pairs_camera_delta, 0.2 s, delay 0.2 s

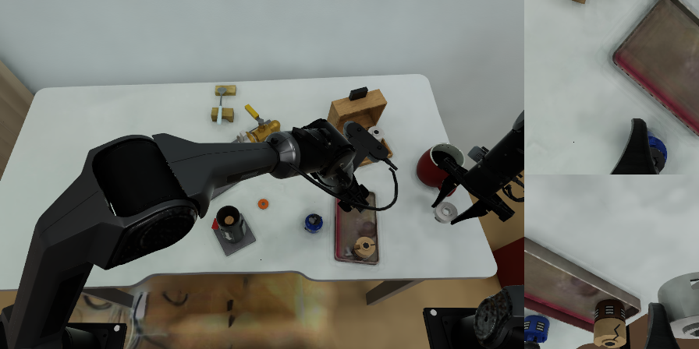R 372 72 650, -31 66 68, 59 69 -41, 39. L 158 28 641, 35 29 89, 57 69 -45, 59. Camera 728, -3 -48 -87

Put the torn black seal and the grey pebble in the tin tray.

R: position x=+2 y=-2 z=+1 rotation rx=+0.1 ry=-0.5 rz=-1.0 grip=-39 | L: position x=-43 y=+44 z=+33 rotation rx=-10.6 ry=-16.4 rz=+8.9 grip=+2
